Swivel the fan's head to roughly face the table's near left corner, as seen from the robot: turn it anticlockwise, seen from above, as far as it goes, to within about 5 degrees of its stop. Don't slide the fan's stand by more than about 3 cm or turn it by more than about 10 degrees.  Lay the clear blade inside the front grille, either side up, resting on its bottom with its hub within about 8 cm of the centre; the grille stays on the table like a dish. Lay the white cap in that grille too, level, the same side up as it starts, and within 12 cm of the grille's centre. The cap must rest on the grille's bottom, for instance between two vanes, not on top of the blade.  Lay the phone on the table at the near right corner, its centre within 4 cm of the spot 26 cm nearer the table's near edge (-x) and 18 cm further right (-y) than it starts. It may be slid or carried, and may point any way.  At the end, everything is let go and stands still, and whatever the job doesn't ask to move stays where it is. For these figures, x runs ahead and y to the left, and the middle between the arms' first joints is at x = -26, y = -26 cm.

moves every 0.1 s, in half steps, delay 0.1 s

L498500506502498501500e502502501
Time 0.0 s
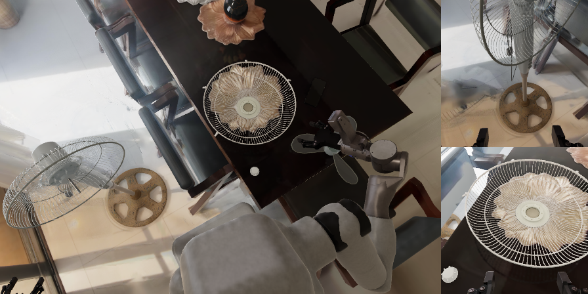C571 R573733341436558551562500578070e601710229 L357732225501557582600502498071e431678138

L493502521507492503500e506510502
L489504541513486506500e510520502
L488504558518482508500e513530506
L487500571523478508500e516536509
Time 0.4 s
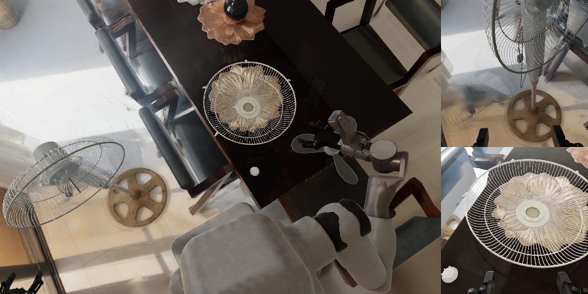C571 R573733341436558551562500578070e601710229 L354732230492552585600505507071e433681139

L489494576526474505500e518540510
L491488577527472503500e519542512
L494486574527472503500e518544514
L498484566526474500500e517540516
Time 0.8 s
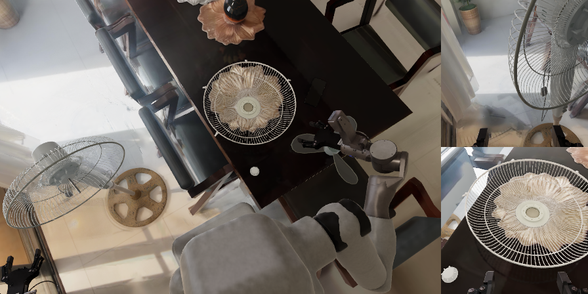C571 R573733341436558551562500578070e601710229 L350731244471536589596507528071e436688141

L502484555523478497500e513534514
L504484541519482497500e510526513
L504490526512490498500e507518509
L505496513e502508505
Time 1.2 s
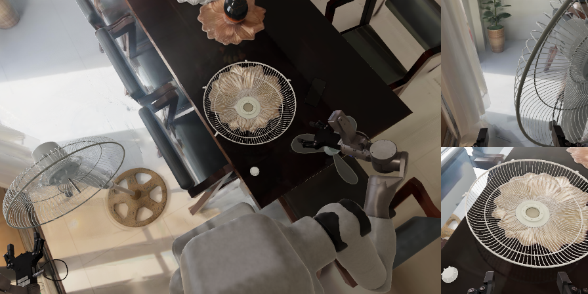C571 R573733341436558551562500578070e601710229 L349728253458523587590501543071e439694143

L500498504
hold
hold
hold
L489500519507498503462
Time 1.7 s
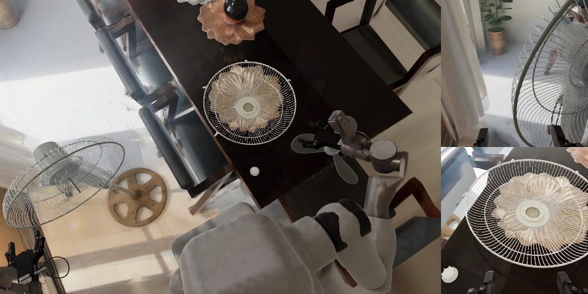C571 R573733341436558551562500578070e601710229 L349728254457522587590500544071e439696144

L479500539516494509462
L477502549519494511474
L477504549520496509492
L481504535511496505486
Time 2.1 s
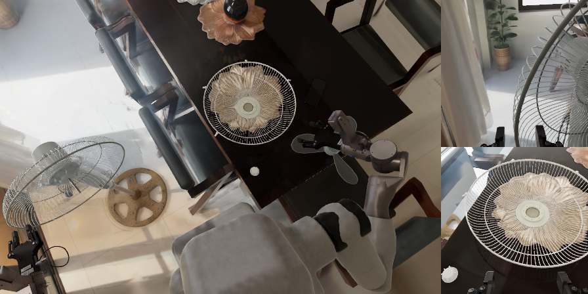C571 R573733341436558551562500578070e601710229 L345727261453510588588500547033e436701149

L489504521502498501487
L496500509500500500472
L498502504500500500479
L500502500500500500491
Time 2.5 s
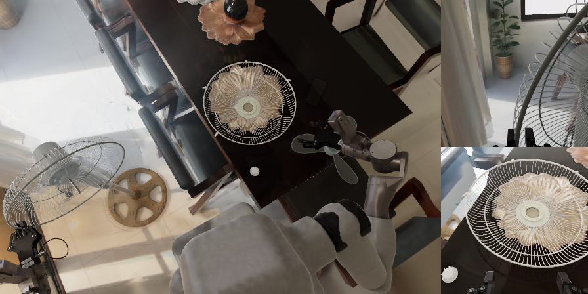C571 R573733341436558551562500578070e601710229 L343728265452507588588500548008e434705153

L500502500500500500494
L500502500498500499494
L500502500498500499494
L521502492498490499494
L539502484499478497494
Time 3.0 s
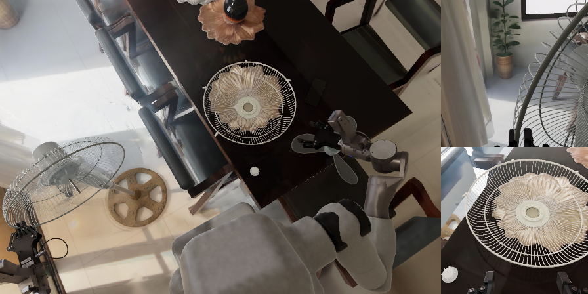C571 R573733341436558551562500578070e601710229 L344728265451507587587501549007e436705153

L551502483501472498494
L552500485501472498494
L553500488502474496495
L552500490502474496495
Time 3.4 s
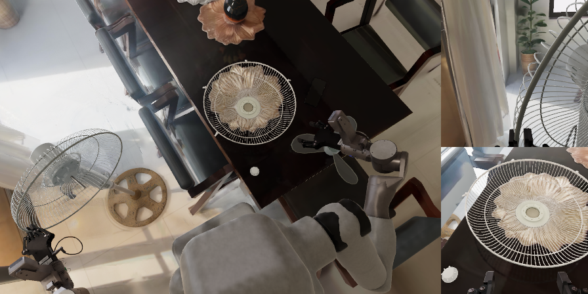C571 R573733341436558551562500578070e601710229 L352728262435508576576501565007e447707151

L553500494501474498494
L552500496501472498494
L553500499502472496494
L552500501502472496495
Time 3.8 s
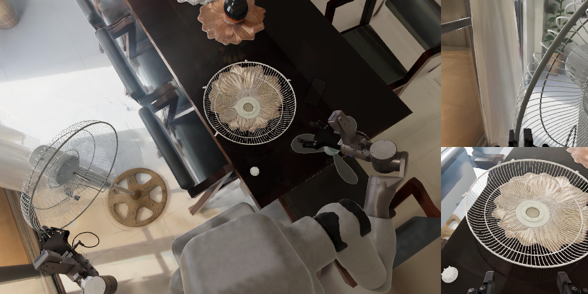C571 R573733341436558551562500578070e601710229 L362727260421508561562501579007e459711154

L550500504502472496495
L551500507502472496495
L531502505502484496495
L528502506502486496495e505512518
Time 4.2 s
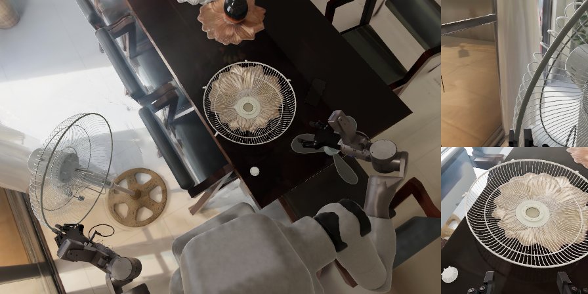C571 R573733341436558551562500578070e601710229 L372727261412509546546500589007e468716161

L530502506501484498494e499514522
L531500509501484498494
L517502505500490500494
L515502504501492498494e489508510
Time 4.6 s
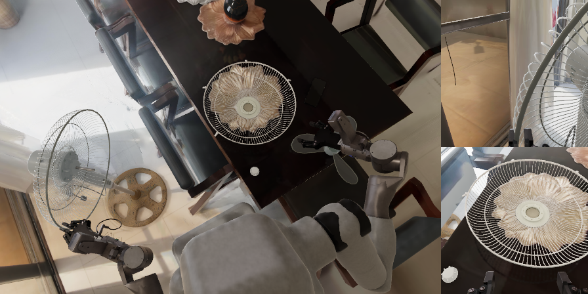C571 R573733341436558551562500578070e601710229 L377727262407510536537500593007e469718165

L515502504499492497494e481508509
L515502506498492499494
L513502506500494500494
L514502504501494498494
